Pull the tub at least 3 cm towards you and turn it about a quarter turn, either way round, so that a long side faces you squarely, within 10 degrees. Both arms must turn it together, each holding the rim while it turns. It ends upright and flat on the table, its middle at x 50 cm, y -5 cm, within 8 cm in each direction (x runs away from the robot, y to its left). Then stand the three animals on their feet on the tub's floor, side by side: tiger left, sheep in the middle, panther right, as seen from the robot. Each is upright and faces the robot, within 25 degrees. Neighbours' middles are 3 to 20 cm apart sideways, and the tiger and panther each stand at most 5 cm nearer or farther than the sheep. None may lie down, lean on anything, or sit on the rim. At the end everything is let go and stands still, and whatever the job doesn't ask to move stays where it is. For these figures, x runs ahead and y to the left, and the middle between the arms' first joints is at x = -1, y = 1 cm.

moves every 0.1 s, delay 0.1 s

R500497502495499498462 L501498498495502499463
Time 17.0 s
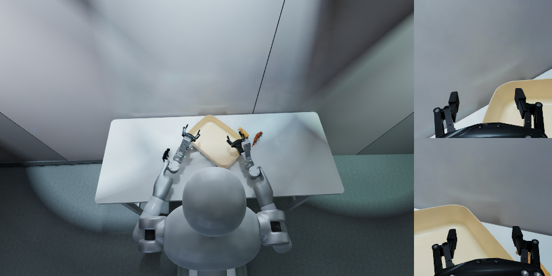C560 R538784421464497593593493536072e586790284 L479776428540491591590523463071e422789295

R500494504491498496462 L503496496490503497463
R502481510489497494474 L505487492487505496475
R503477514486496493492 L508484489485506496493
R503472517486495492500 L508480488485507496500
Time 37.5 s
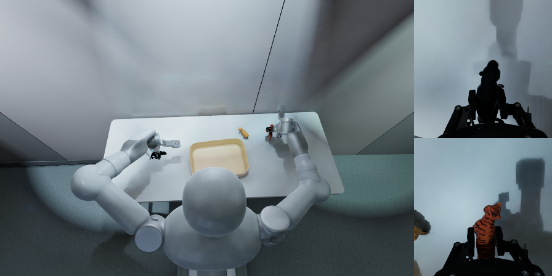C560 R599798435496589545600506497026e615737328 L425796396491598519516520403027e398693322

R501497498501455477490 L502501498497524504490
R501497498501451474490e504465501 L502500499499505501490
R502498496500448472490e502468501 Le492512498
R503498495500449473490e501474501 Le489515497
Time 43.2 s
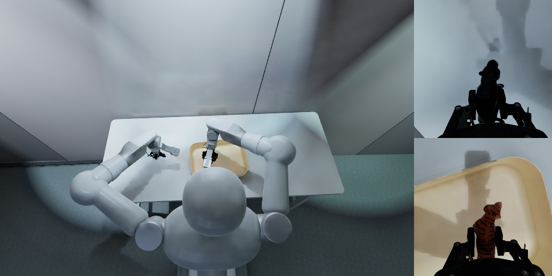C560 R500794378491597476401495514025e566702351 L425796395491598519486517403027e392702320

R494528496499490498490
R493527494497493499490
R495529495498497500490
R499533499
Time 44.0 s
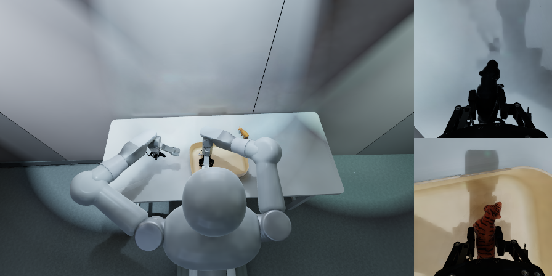C560 R496813377495596473400496503025e556712353 L425796395491598519486517403027e392702320

R499505498499500500514e503510501
R498502497499501501512
R499500499500500500510
hold
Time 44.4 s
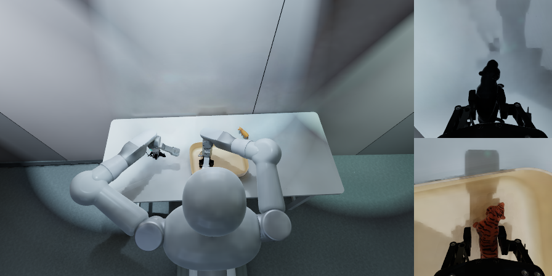C560 R496815376495596473400496503036e557715354 L425796395491598519486517403027e392702320

hold
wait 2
R500494501
R501487503
R501473507
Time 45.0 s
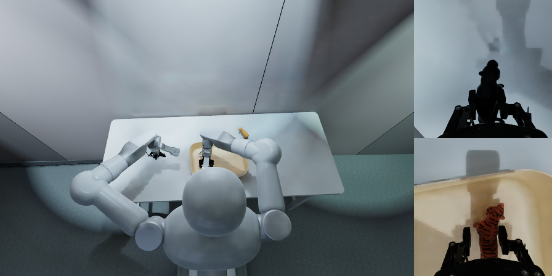C560 R496814376495596473400496503036e557714354 L425796395491598519486517403027e392702320

R502464508
R501457508
R501455506
R500472504
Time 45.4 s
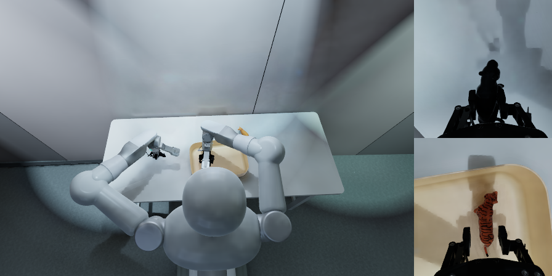C560 R497797379496596472400496503036e558707353 L425796395491598519486517403027e392702320

R500490502e498490498
Re497495499
hold
hold
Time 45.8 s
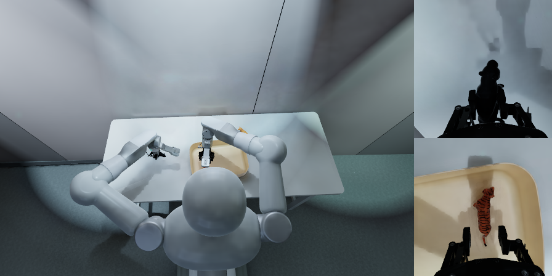C560 R497794379495596473400496503036e559703352 L425796395491598519486517403027e392702320

hold
R505500504501505500506 L508499499500505499490
R510500509501510500506 L515498498500510498490
R521499517502513500500 L527496496500514497490
R526499521503514500500 L534494495500515497490e501504504
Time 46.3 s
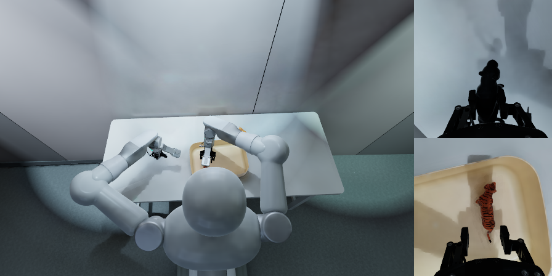C560 R499794382493596474401496511041e561703352 L429796395494598519477517404026e393702320

R526499520502512500500 L533494495500513498490e503504505
R525499520502511500500 L534497494499512497490
R527499522503513500500e514495497 L536497494499513497490
R528499523503513500500 L537496493500513497490
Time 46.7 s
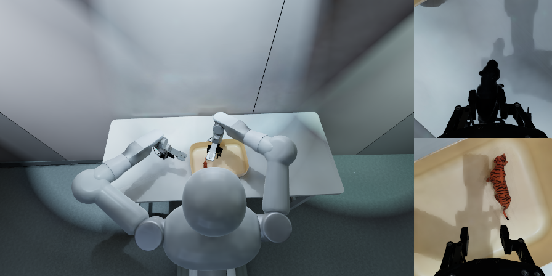C560 R509794390488597479404494528041e568702351 L442794394502598519461518410026e394702322

R529499522502512500500 L537496493500513498490
R528500523502513500500 L538497493500514498490
R528501523502513500500 L537497493500513497490
R528502521502513500500 L537498492499513497490
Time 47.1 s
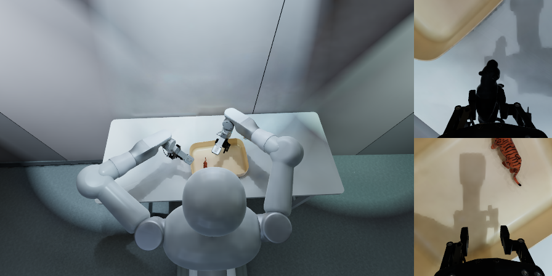C560 R520794400485598485411493544041e574701350 L457792392508598519446520418026e398701326

R529502522503513500500 L538499492499514498490
R528502522503512500500 L537499494500513498490
R528503522502512500500e514511499 L536499494500513497490
R529504522502513500500e514513499 L537499493500513497490
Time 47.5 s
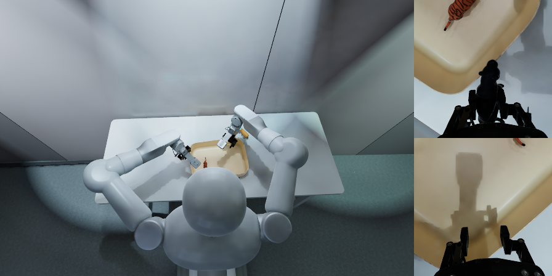C560 R531794409483598492420491559041e579702349 L472791390515598516432522430026e403701331

R527505521503513501500 L536500493500512498490
R527504521503512500500 L537501493501513498490
R529505522503512500500 L537501493501513497490
R529505522503513500500 L537501492500513497490
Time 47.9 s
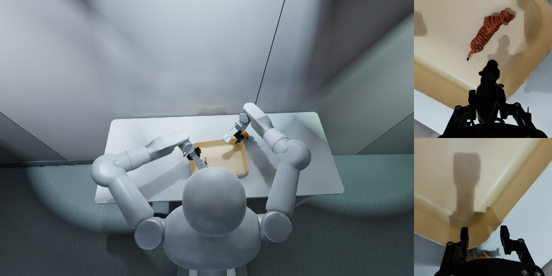C560 R541795418481598499431488571041e583706349 L486791388521597514422525443026e410701336

R529506521503513500500 L536502493500513498490
R529506522503512500500 L537503493500513498490
R530507522503512500500e504516501 L537503492500513498490
R526506520503513500500e506515500 L537504492501513498490
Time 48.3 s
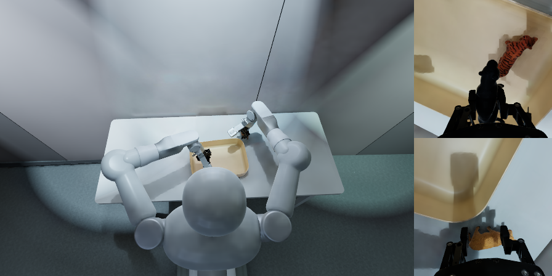C560 R552797428482598507444484581041e584710349 L501792385526596509413528458026e418703341

R522506516503513501500 L537504492501513497490e522512511
R519505514504511501500 L535504492500512498490e520512510
R514503509503507500500 L523503494500507499490
R509502505501505500500 L519502495500507499490
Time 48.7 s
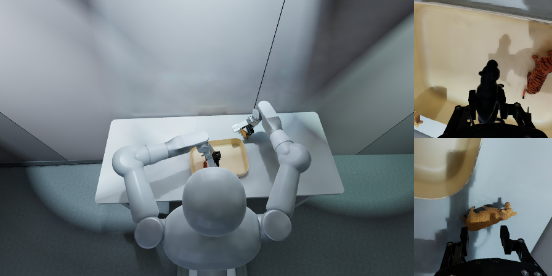C560 R560798435482597515458479588041e586714349 L514794383530595506409531473026e426706345

R506502504501505500500 L518502496500508498490
R505502504502505500500 L518502495500508498490
R504502502501504500500 L514502496500507499490
R505501502501503500500 L512501497500505499490
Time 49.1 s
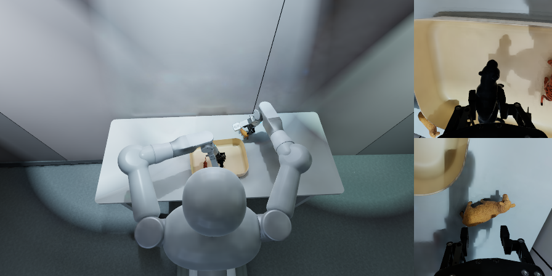C560 R562799437483597518464477590041e587714349 L521794382533595503407533483026e430708347

R504500502501503500500 L511501497500504499490
R503500501 L507501498500503499490
R501499501498512503500 L506501498500504499490
R501500501497523505500 L507500498500506499490
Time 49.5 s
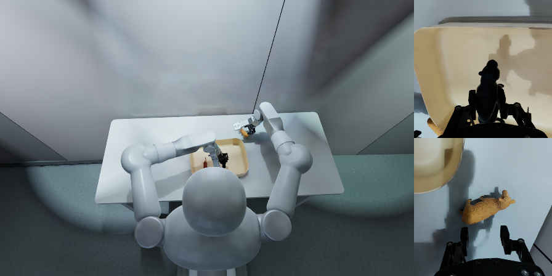C560 R563799437484597519473477593041e588714349 L524795381534594501407534489026e433709348

R501501500496527505500 L509500497500507499490
R501501499496524505500 L508501497501506499490
R500501499494534508500 L505501498500503499490
R501501499492546510500 L502500498
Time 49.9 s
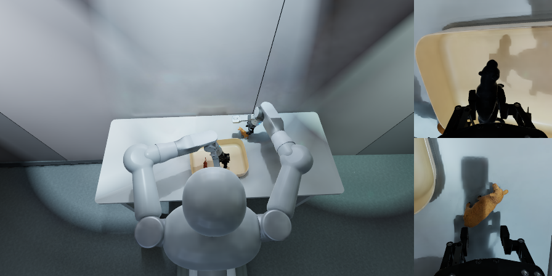C560 R563799437484597520518483597041e588715349 L527795381535594499406535496026e435709348

R501501499492549510500
R500501500492550510500 L502500499
R500502499495529506500e503513500 L502500499
R500502499498506502500e502509500 L501500498
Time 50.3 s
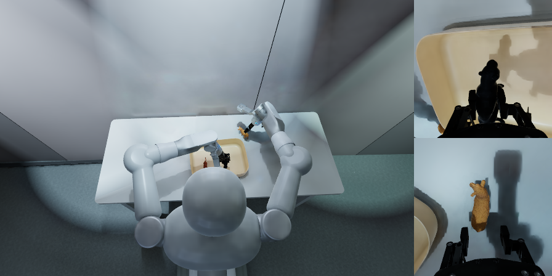C560 R563799438485597520571497571041e589718348 L527795381535594499406535496026e435709348

hold
hold
hold
hold
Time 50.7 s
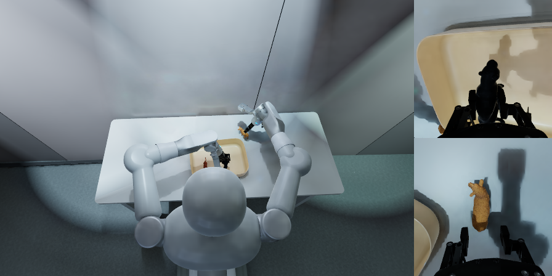C560 R564799437484597519572498569041e588721349 L527795381535594499406535496026e435710349

R497514501499501500500 L500515499
R494527504499502500500 L500530500
R495524502 L499526500
R496523503 L499525500
R497527506 L500530502
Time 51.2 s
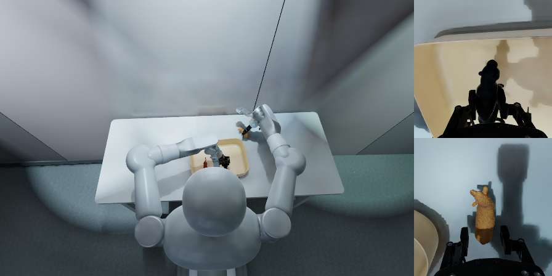C560 R562807439484597519574499568041e585725350 L528804380536593498407536496026e436714349

R496526503 L498530500
R499519501 L498523500
R501510501 L499514501e500514501
R500506500 L499510501e499512500
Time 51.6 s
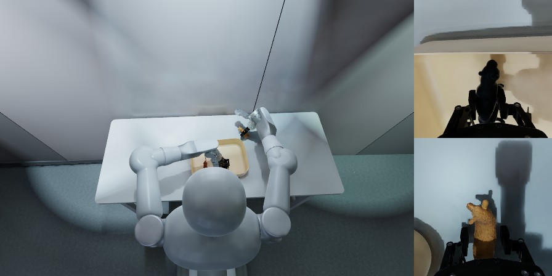C560 R560815440484597519574499568041e579730352 L527813380535594498407535496026e438719350

R500503500499500499460 L500504502500500500514
R501501500499500499460 L499501503501500500512
R501501500500500500471 L499500502501500500509
R502501500500500500472
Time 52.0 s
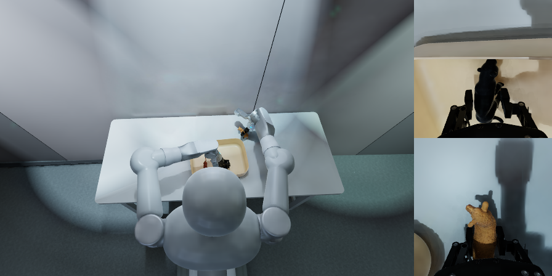C560 R560816440484597518574499568029e576731352 L527815380535594498406535497036e438721350

R502501499500500500472 L499500502
R501500499 L499500502
hold
R500487500 L497494502
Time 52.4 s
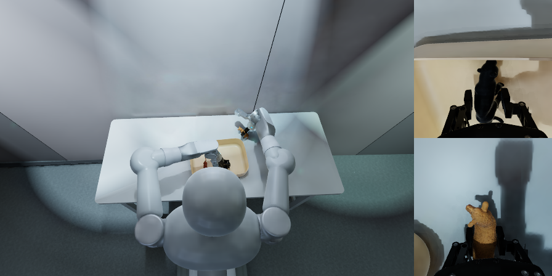C560 R560816440484597518573499568029e577731352 L527815380535594498406535497037e437721350

R500473500 L495487501
R501453502 L493474500
R501443502 L492465500
R500449503501498500490 L495463501
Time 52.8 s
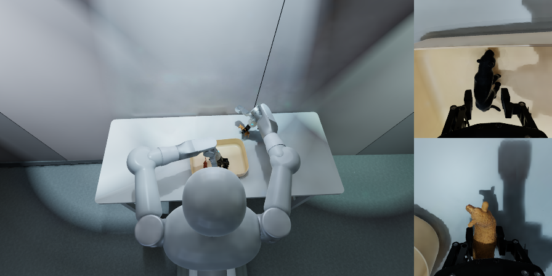C560 R560802439484597517574500567029e581723351 L524806381535594499406535496037e434717349

R498460502501495500490 L499466500
R497478499501492499490 L491472500500500502500
R495490498501489499490 L482477502500500503500e486491496
R497498498500491500490 L473486503501500503500e480496494
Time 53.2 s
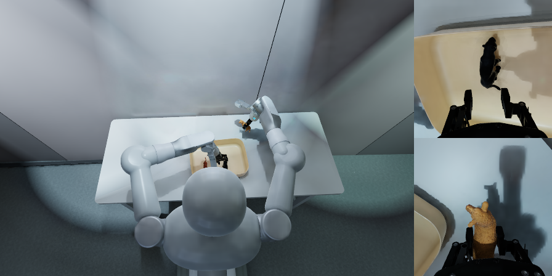C560 R559792439483597516568499574029e582717351 L521796381533594499406533496037e430711348

R498498500500494500490 L468493502500500503500
R499498500500495500490 L467496502500500503500
R499498500503482498490 L467497503500500503500
R500498501506469495490 L464497502500501503500
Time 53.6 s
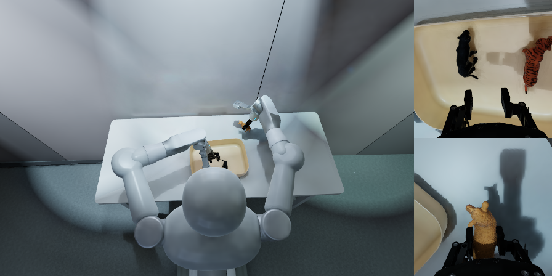C560 R558792439482597514557499582029e581716351 L509792382529596499404529496037e422709345

R501498500507467495490 L465497502500500503500
R501498500507467495490 L465497503500500504500
R501498500506466494490 L464496502500500504500
R500497500506466494490 L465496503500500503500
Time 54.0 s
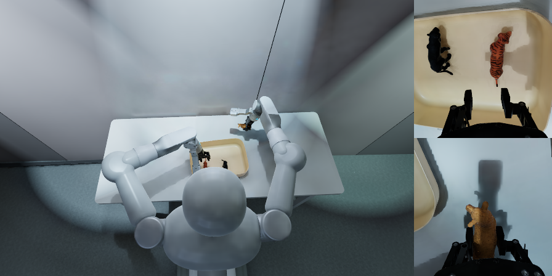C560 R559792438482597515511487599029e582715351 L494791382525597499403525496037e414707340

R499497501507466495490 L464497503500500503500
R500497501507466495490 L464497503500500503500
R501498501506467495490 L465497502501500503500e485490487
R500497501503482497490 L465496502501500503500e487488487
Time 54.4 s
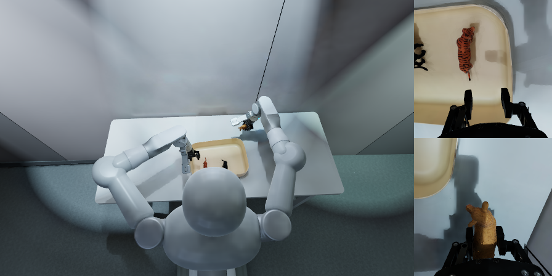C560 R559792438482597515460479589029e582715351 L480789383521598499402521496037e406705335

R499499501501496500490 L463496502500500504500
L464496503500500504500
L465497503500500503500
L465496504500499503500
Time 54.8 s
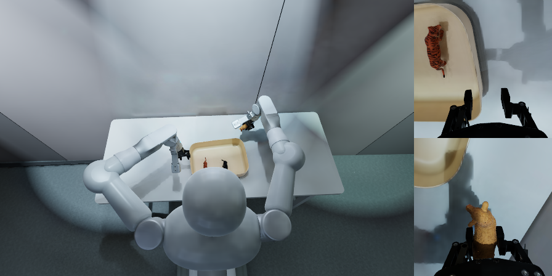C560 R559792439482597514451479585029e581715351 L464788384515599499401515497037e401702329

L467497504500499503500
L479498503e497491492
L483498502500500502500e499489494
L481497502500500503500
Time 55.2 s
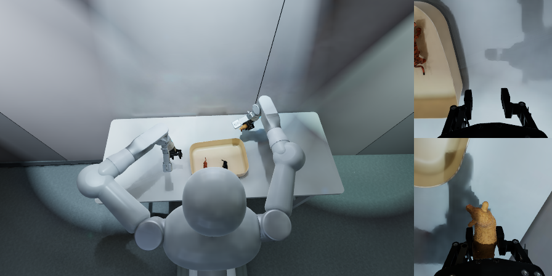C560 R559792439482597515451478584029e581715351 L455787385513599499401513496037e397701326

L483498502
L485499502500500502500
L488499501e500493497
L491499501e500493497
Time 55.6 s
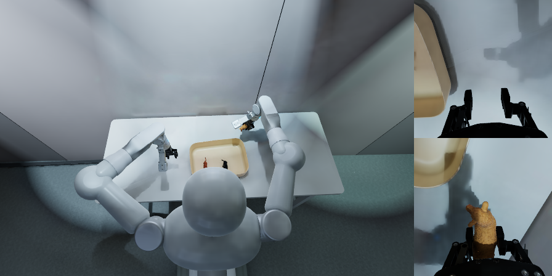C560 R559792439482597515451478584029e581715351 L448786385510599499401510496037e397700324

L494499501
L495500501501500502500
L493500501
L492500500
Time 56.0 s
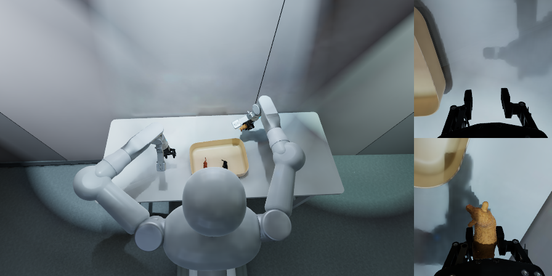C560 R559792439482597515451478584029e581715351 L446786385508600500400508496037e397698323

L493500499499500502500
L496500500
hold
hold
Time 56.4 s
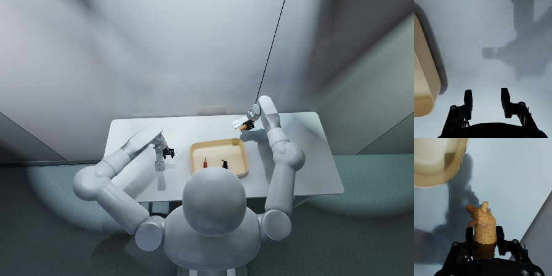C560 R559792439482597515451478584029e581715351 L444786385507600500400507496037e396698323

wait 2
R495499495499496499490
R491499490497491499490
R484499481496488498490
R477500476496487498490
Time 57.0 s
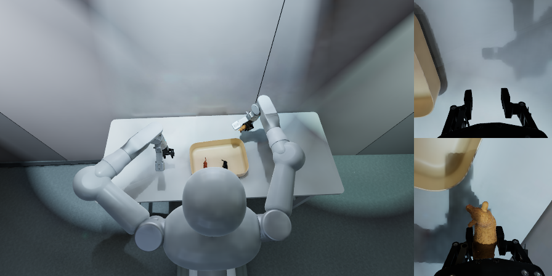C560 R556791435482598511444481580029e581714351 L444786385507600500400507496037e396698323

R480499479497489498490
R482499479497490499490
R480499475496489499490
R480499476496489498490e497486498
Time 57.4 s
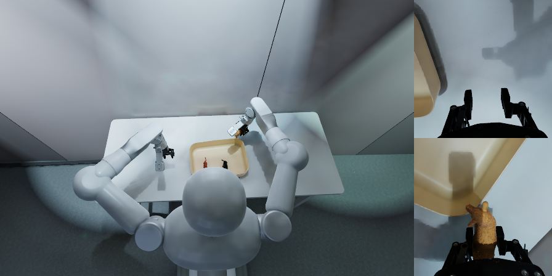C560 R547791426482598503431485571029e583710350 L444786385507600500400507496037e397698323

R479500476497489498490e495486499
R479501475497488498490
R480501476497489498490
R479502476497488498490
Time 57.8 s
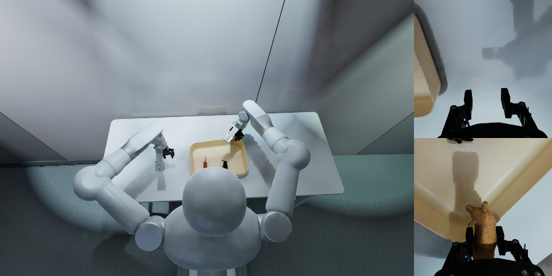C560 R538791414484599495419490558029e582705349 L444786385507600500400507496037e397698323

R477502474497487498490
R478502476497489499490
R478502476497489499490
R478503474497487498490e488491501
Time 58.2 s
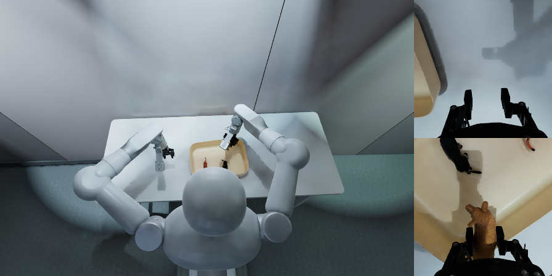C560 R530792406486598489412493546029e580703349 L444786385507600500400507496037e397698323

R479503475497488498490e486490501
R480504476498489498490
R478506475498488498490
R479505475497488499490
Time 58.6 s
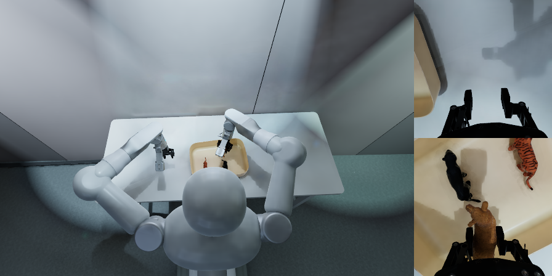C560 R521793395491598483405496531029e575700349 L444786385507600500400507496037e397698323

R478505475497486499490
R478506474497484498490
R485504482498490498490
R492504490498492499490e486496501
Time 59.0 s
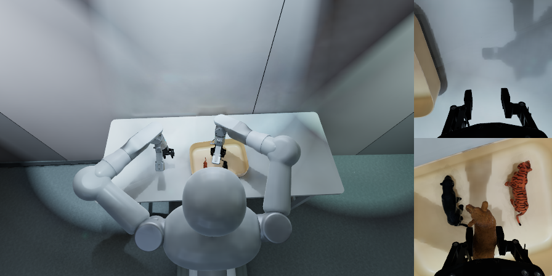C560 R512795384496598478401499511029e569700350 L444786385507600500400507496037e397698323

R495503492498490499490e485497501
R497517495499494498490
R500531499
R502527498
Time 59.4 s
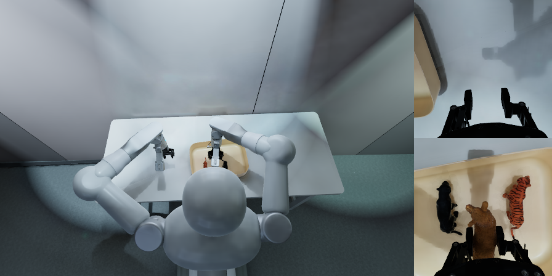C560 R511799383499597477400499502029e565701351 L444786385507600500400507496037e397698323

R501526498
R500531501
R501531498e501525505
R501523498e504522504
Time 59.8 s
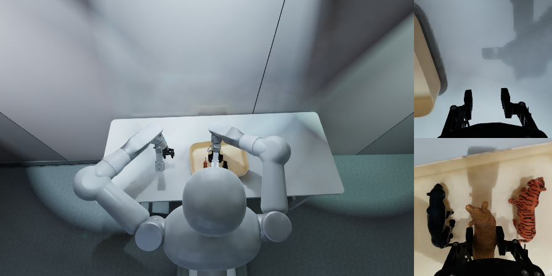C560 R511810383500597477400500502029e564707353 L444786385507600500400507496037e397698323

R500515498
R500510499
R500505500500500500514
R500503499500500500512
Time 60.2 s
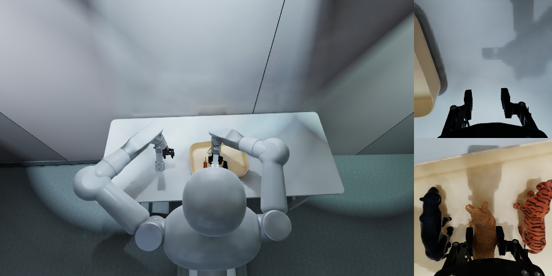C560 R511815382499597476400500503029e564713354 L444786385507600500400507496037e397698323

R500502499500500500510
hold
hold
hold
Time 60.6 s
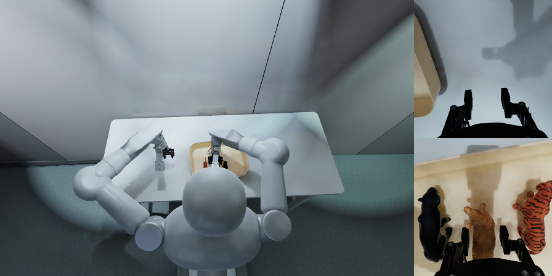C560 R511816382499597476400500503039e564712353 L444786385507600500400507496037e397698323

hold
R501494502
R501487503
R500472506
R500462507
R500455508
